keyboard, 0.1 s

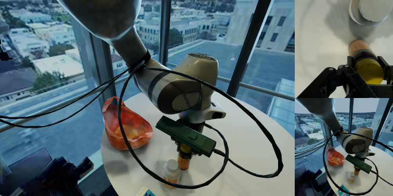R 135 438 337, 0 100 0, -76 0 65, 46. Camera 516, 0 53 85, 100 0 0

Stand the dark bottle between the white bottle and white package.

> z36
